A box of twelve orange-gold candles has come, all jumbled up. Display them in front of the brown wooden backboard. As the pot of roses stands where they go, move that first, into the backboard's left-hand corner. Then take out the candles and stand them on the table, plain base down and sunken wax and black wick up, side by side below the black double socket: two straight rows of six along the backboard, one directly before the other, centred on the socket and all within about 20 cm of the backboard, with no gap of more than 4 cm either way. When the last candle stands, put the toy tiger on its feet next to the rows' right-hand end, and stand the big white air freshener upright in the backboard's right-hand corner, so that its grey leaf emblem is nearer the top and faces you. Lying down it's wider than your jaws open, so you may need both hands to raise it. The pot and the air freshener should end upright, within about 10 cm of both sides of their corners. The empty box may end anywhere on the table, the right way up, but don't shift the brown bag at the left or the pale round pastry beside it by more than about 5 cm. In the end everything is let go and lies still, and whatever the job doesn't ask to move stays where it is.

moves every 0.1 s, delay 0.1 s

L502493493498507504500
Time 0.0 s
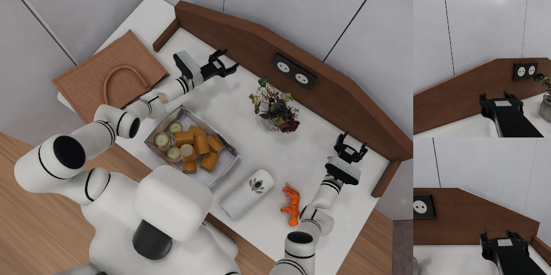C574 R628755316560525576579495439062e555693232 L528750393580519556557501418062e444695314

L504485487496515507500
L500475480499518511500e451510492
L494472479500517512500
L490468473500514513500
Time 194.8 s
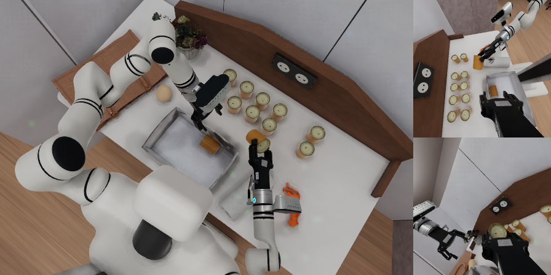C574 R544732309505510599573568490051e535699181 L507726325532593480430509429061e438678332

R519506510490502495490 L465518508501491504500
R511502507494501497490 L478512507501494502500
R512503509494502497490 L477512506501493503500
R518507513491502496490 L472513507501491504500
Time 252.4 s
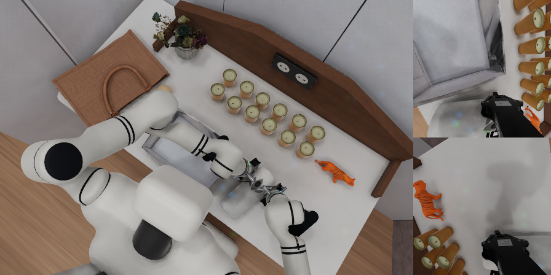C574 R556775276505597525424520439000e555698203 L542775295533594507574469560000e473679314

R489495513504499502500 L510496483496502497500
R489495513504499502500 L510495483496502497500
R489495513504498502500 L510495483496502497500
R489495513504498503500 L510495483496502497500
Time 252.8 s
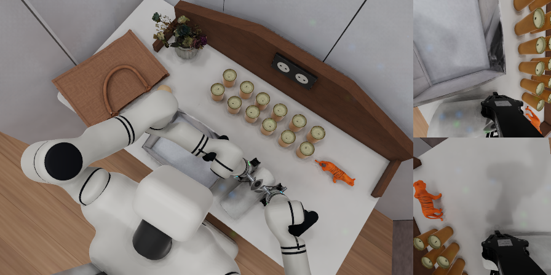C574 R556775276505597525424520439000e555698203 L542775295533594507574469560000e473679314

R489495513504498503500 L510495483496502497500
R489489516504499503500 L512489483496502496500
R489483518505499503500 L515483483496502496500
R491477520505498503500 L516478485496502496500
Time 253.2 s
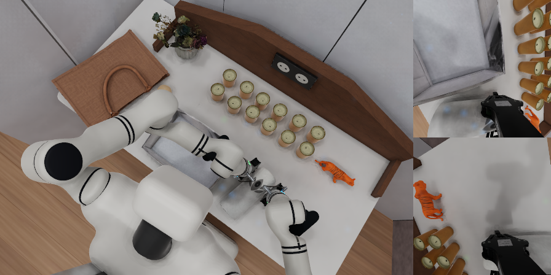C574 R556773276505597525423520439000e556697204 L543773295533594507574469560000e473678315

R492474520505498503500 L517475485496502496500
R494472523505497502500 L518472487496502496500
R496471524505497502500 L519471488496503497500e509480506
R498470525505498503500 L521471490495503496500e510479506
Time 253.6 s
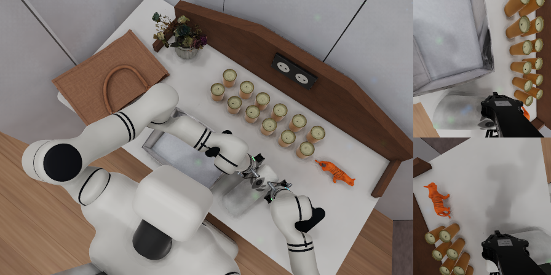C574 R559765278505597525423519439000e560695207 L546765297533594508573469561000e475673317

R499471526505498503500 L523472491496503496500
R500472527505497502500 L525473492496502496500
R501473528505497502500 L525474493496502496500
R502475529505497502500 L526475494495502496500
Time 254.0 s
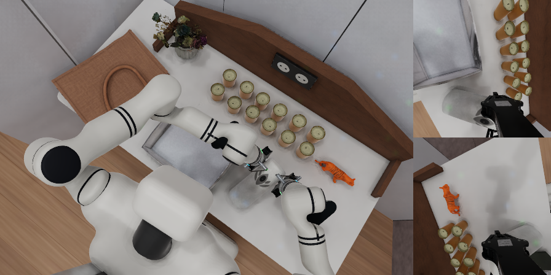C574 R563758282505597525423519439000e564692211 L550757301533594508574469560000e477667319

R503476529505497502500 L526476494495502496500
R504477530505498502500 L527478495496501496500
R505478530505498502500 L527479495496501497500
R505479530507497501500 L527480495497502495500
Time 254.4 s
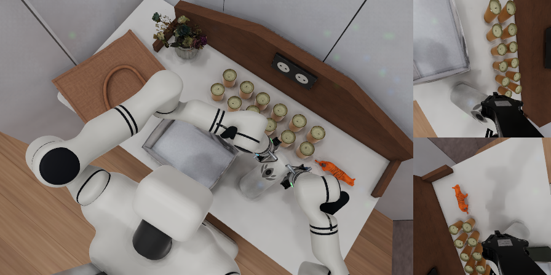C574 R570750288505597525423519439000e568688217 L558749307534594508574469560000e480662318

R506479530508497499500 L527480495499502493500
R494480519510498496500 L515482485501502491500
R483482507511498494500 L503483476503502489500
R473490496508497497500 L493489470502504491500
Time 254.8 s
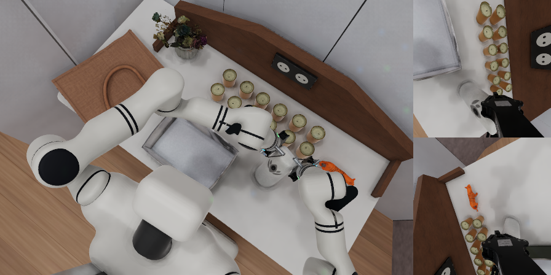C574 R574744292512594531425529441000e570686218 L561744309540591512570461560000e481660319

R473493497507497499500 L493493472501504493500
R477495500506497500500 L496495476499504495500
R479496502505498500500 L498496478499504496500
R480497503505498500500 L498497479499503496500
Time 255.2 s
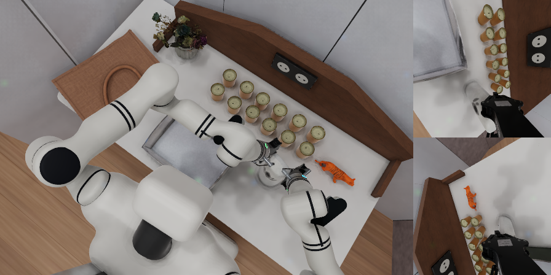C574 R568743287518592536427537442000e567689212 L555742304546587516568454556000e477661322

R481497503504497501500e498502496 L499497479499503496500
R482498503503497502500e499501497 L499498480498503497500
R483498503503497501500 L500499480498503497500
R482498503504498501500 L500499479498503497500
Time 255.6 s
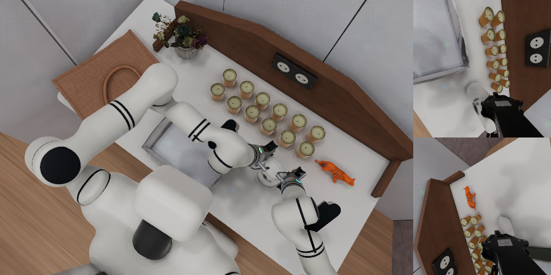C574 R566742285519591538428539443000e566690210 L553742302548586518567451555000e476661323

R481499503504498502500 L499499479498503497500
R483499504503497502500 L501500481497503498500
R485499506502497502500 L503500482497503498500
R486499507502497503500 L504499484497502498500
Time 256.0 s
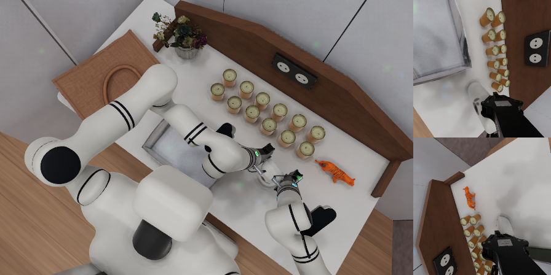C574 R564742284521590539429541443000e565691209 L551742301549585519567449554000e476662323

R487499507502497503500 L504499484497502499500
R487498508502497503500 L505499484496503499500
R487498508502497503500 L506499485496503498500
R488498508503497503500 L506498485496503498500
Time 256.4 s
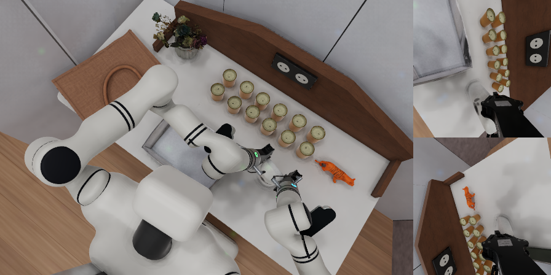C574 R564742284521590539429541443000e565691209 L551742301549585519567449554000e476662322

R488498508503498503500 L506498485497503498500
R488498508502498502500 L506497485497503498500
R488498508502497502500 L507497485497502498500
R489498508502497502500 L507497485497502498500
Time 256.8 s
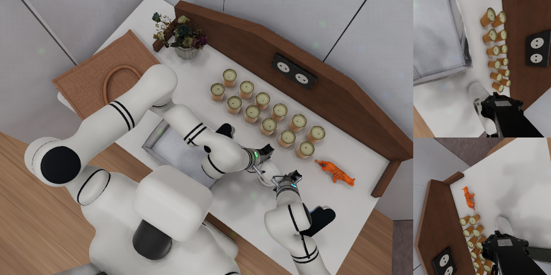C574 R564743283521590539429541443000e565692209 L551742300549585519567450555000e476663323

R489498508503498503500 L507497485497503498500
R488498509503498503500 L507497485497503498500
R488498509503497503500 L507497485497503498500
R489497509502497502500 L507497485497502498500
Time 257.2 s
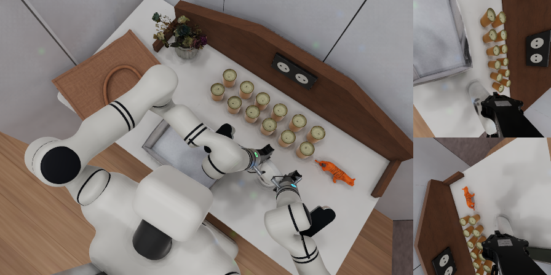C574 R564743283521590539429541443000e565692209 L551742300548585519567450554000e476662322

R489497509502498502500 L507497485497502498500
R489497508503498503500 L507497485497503497500
R488497509503497503500 L507498486496503497500
R488497509503497502500 L507498486496503498500
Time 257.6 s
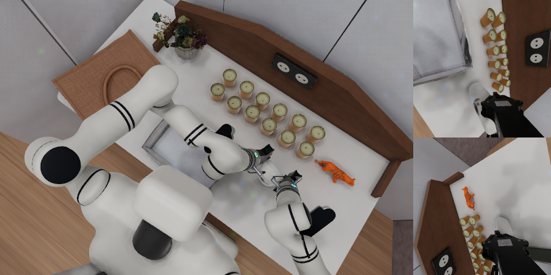C574 R564743283521590538428541443000e565692209 L551742300549585519567449554000e476663322

R489497509503497502500 L506497486497502498500
R489497509503498502500 L507497486497502498500
R489497509503498503500 L507497486497503498500
R489497509503497503500 L507497486497503498500
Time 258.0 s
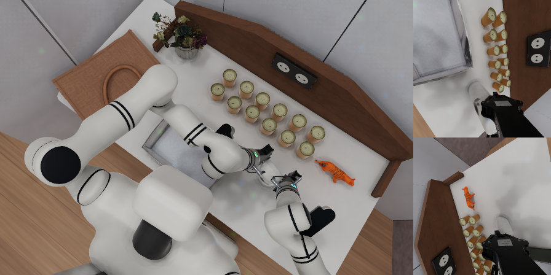C574 R564743283521590539428541443000e565691209 L551743300548585519567450554000e476662323

R492497512502497503500 L510497488496502498500
R495497514501498504500 L513496491496502499500
R497497516501498504500 L515496493495502499500
R497496516502497503500 L515495492495502499500
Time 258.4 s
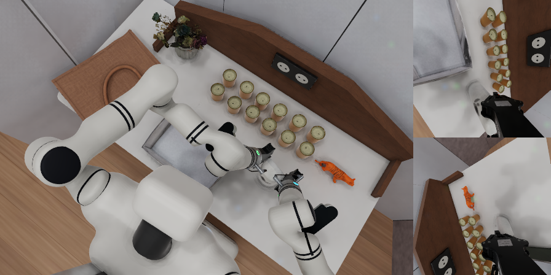C574 R565743284518591537428538442000e566691210 L552743302547587518568452555000e476662322

R496495516502497503500 L515495492496502499500
R495495514503498503500 L514494490497502498500
R495496514503498503500 L514495490496502497500
R495496514502498503500 L514496489495503498500
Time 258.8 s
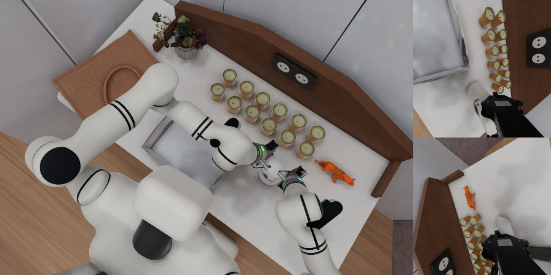C574 R567743286517592536427536442000e567689212 L554743303545588517569454556000e477661322

R495495515502498503500 L515495490495502498500
R494495514503498502500 L513494489496502497500
R492496512503498502500 L511494487497502497500
R491496511504498502500 L510495486497502497500
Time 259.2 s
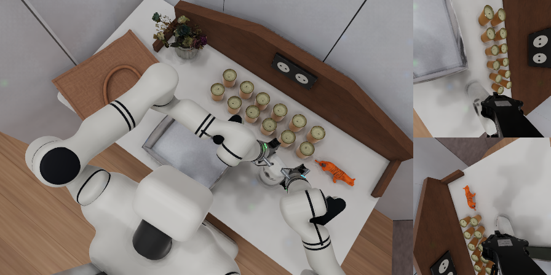C574 R568743287516592535427535441000e568688213 L555743304544588515570455556000e477660322

R490496511504498502500 L509495486497502497500
R490495511503497502500 L509495486497502497500
R490495511503497502500 L509495486497503497500
R490496511503498502500 L509495485497503497500
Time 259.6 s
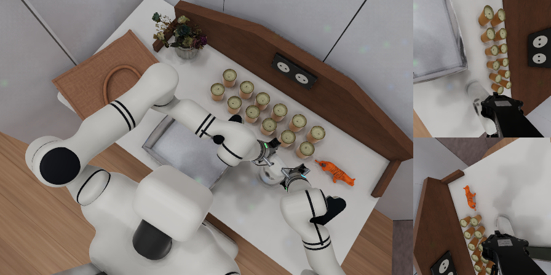C574 R568743287516592535427535441000e568688213 L555743304544588516569455557000e477660322

R490496510504498502500 L509495485497502497500
R490496510504498502500 L509495485497502497500
R490496510503498502500 L509495485497503497500
R490496511503498502500 L509495486497503497500
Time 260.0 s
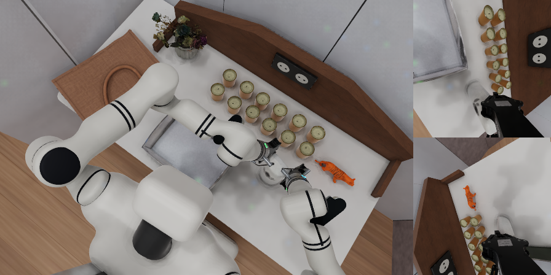C574 R568743287516592535427535442000e568688213 L555743304544588516569455557000e477660322

R490496511503498502500 L509496486497502497500
R490496510503498502500 L509496485497502497500
R489496510503497502500 L509496485497502497500
R489496511504497502500 L508496485497503497500
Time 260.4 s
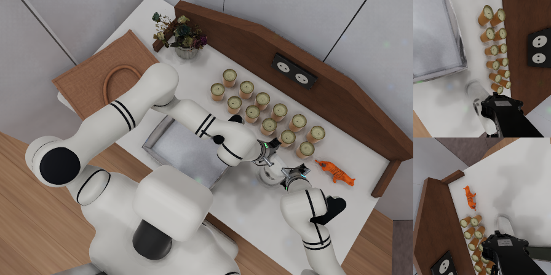C574 R568743287516592535427535441000e568688213 L556743304544588516569455557000e477660322

R489496511504498502500 L508496485497503497500
R489496511504498502500 L508496486497503497500
R490496511503498502500 L509495486497502497500
R490496511503498503500 L509496486497502497500
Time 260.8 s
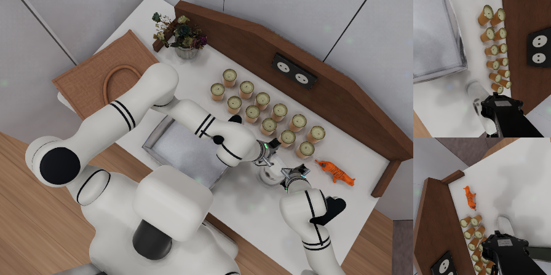C574 R568743287516592535427535442000e568688213 L556743304545588516569455556000e477660322

R489496511503497503500 L509496486497502497500
R489496511504497502500 L508496486497503498500
R489495511504498502500 L508496486497503498500
R490495511504498502500 L509495486497502497500
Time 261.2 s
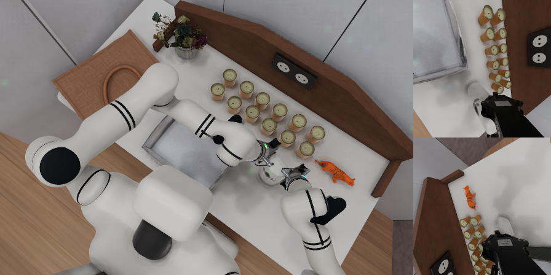C574 R568743287516592535427535441000e568688213 L555743304544588516570455556000e477660322

R490495511503498502500 L509495486497502497500
R490495511503498502500 L509495486497502497500
R490496511504498502500 L509495486497502497500
R490496511504498502500 L509495486497502497500
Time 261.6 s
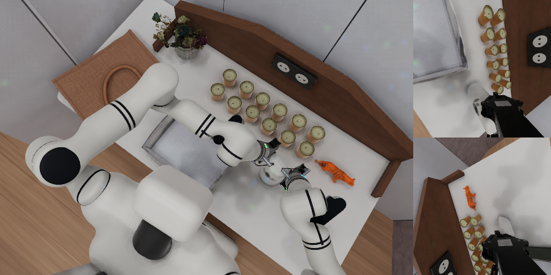C574 R568743287516592535427535441000e568688213 L555743304544588516569455556000e477660322

R490496511504498502500 L509495486497502497500
R490496511503498502500 L509495486497502497500
R490496511503498502500 L509495486497503497500
R489496511503497502500 L509495485497503497500
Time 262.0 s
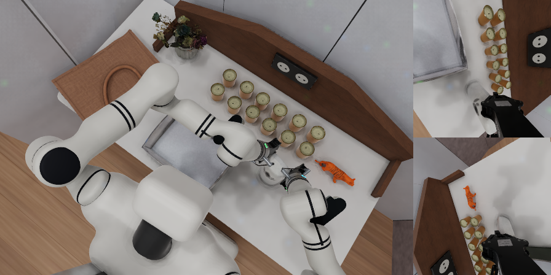C574 R568743287516592535427535442000e568688213 L556743304544588516569455556000e477660322

R489496510503497502500 L508496485497502497500
R489496510503498502500 L508496485497502497500
R489496510504498502500 L509496485497503497500
R489496510504498502500 L508496485497503498500
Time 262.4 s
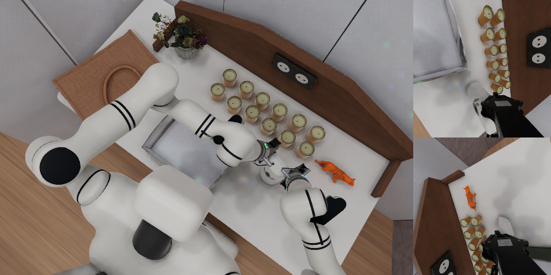C574 R568743287517592535427535442000e568688213 L556743304545588516569455556000e477660322

R489496511503498503500 L508496485496502498500
R493497508502498502500 L506496490497501498500
R496497504502498501500 L503497493499501498500
R499497502501499500500 L501497496
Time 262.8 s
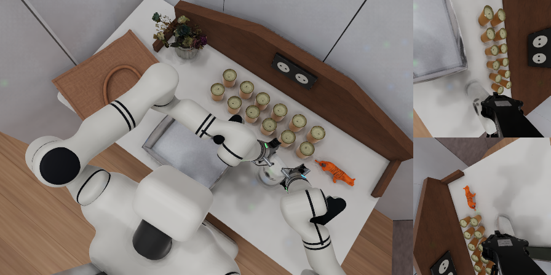C574 R568743287516592535427535441000e568688213 L555743304544588516569455557000e477660322

R501498500500500499500 L499499500500501500500
R504499497 L496500504
R508500492 L493500507
R510500490 L491501510
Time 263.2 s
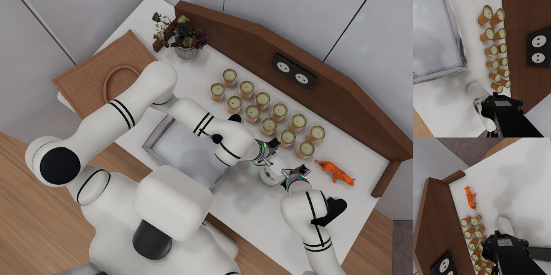C574 R569743286516592535428535441000e569688211 L554742305545588515570455556000e476660324

R509500490 L491501510
R510489489 L484495515
R512478487 L476490520
R511482491 L480492517e480501514
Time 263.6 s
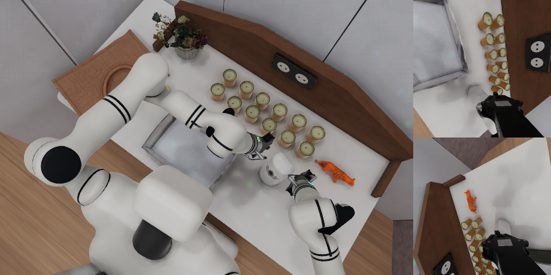C574 R572740282516592535427535441000e570686208 L550741309545588515570455556000e471659328

R506483495496500500500 L481493519e478503513
R502478497492500502500 L479493522
R502476500492500502500 L476493527
R494478507490500502540 L477493527500499500540
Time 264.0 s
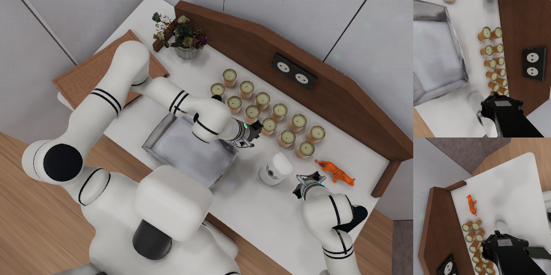C574 R574731279513595527426527439000e575678215 L540737319545588515570455556000e460658335

R487479514489500502540e508466550 L478494528500499500540
R483479519490499502540e505463547 L479495528500499500540
R484485521490500501533 L479496528500499500533e469501508
R481492522490501501520 L480496527500499500520e469502506
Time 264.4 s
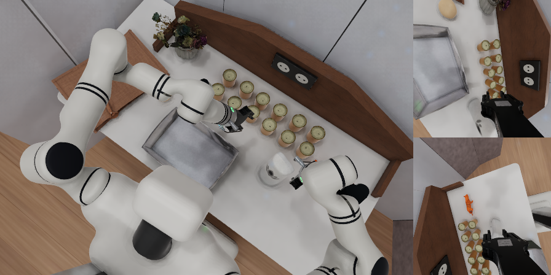C574 R569725283510599512424516437046e578669230 L534735329545588515570455555046e450655340

R477496520491501502509 L480498524499498500510
R483498514494500502500e492479524 L487498517
R487501510496500501500e496481515 L490498514
R493500509497501500500 L491498512
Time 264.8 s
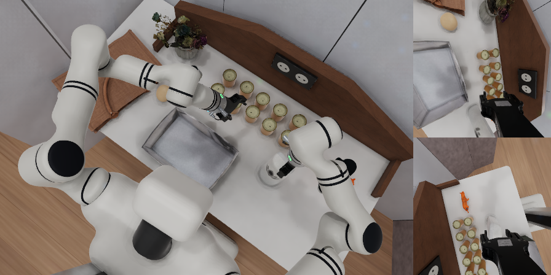C574 R562725289507600500422506437061e573661244 L527733337545588515570455556061e441654342

R492502507497500501500 L491498512
R491503506497500501500 L492498510
R493503504 L494498508
R493502504498499501500e498491506 L495499507
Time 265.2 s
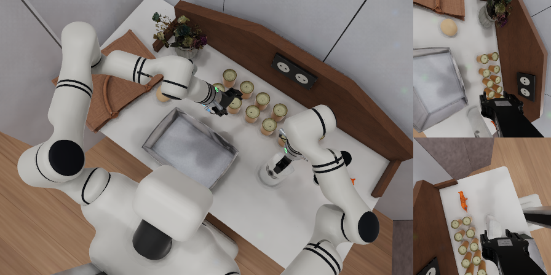C574 R560726291507600496422503438061e571659248 L524733341545588515569455556061e437653343

R494502504e498489506 L496499506
R497499506499501500500 L495499507
R497501504 L495499507
R496501503 L497500505
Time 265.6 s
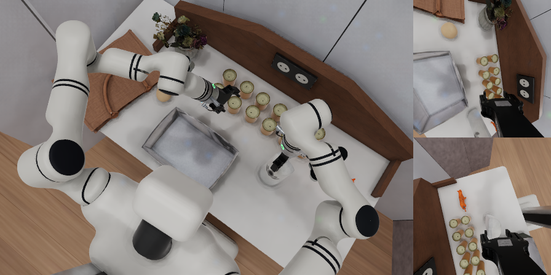C574 R558726293506600494422501438061e570656250 L522732343545588515570455556061e435652343

R497500502 L499500502
hold
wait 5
R501508497499504500500
R502516495500507501500
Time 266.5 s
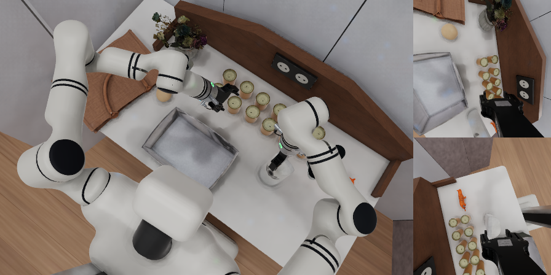C574 R558727293506600493420501440061e570657251 L522732344545588515569455556061e434652343

R501520495500505501500
R501518497
R499511499
R500509499
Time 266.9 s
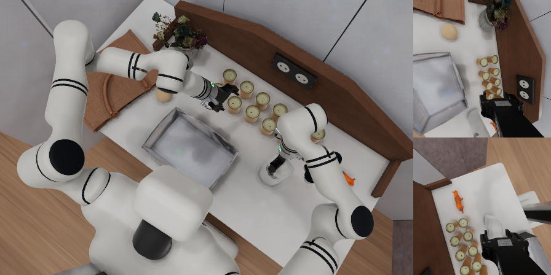C574 R558733292505600493418500443061e570660249 L522732344545588515569455556061e434652343

R500509499
R500510498
R500507499
R500506499
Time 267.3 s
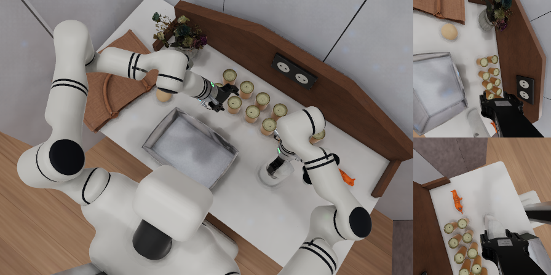C574 R558737292505600493418500443061e570662249 L522732344545588515569455556061e434652343

R500507499
R500508499
R500507499
R500504499500500500477
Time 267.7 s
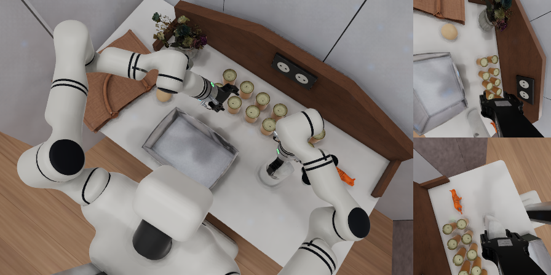C574 R558739292505600493418500443061e569663248 L522732344545588515569455556061e434652343

R500502499500500500477
R500501500500500500486
R500501500500500500486
R500500500500500500486
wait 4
R500490500
R500480500
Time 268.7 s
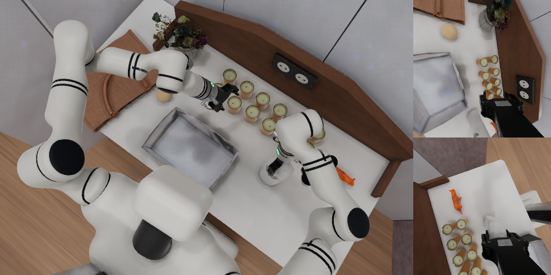C574 R558739291505600493418500443053e570662248 L522732344545588515569455556061e434652343

R511469504502500499490
R522465506503499497490
R532471507504499495490
R534478507506499494490
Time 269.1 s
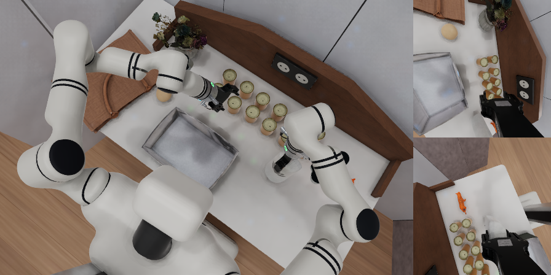C574 R564727293508600496419504442053e572657247 L522732344545588515569455556061e434652343

R536481507507499493490
R526487505505500495490
R527490503503500497490
R532490504504499497490
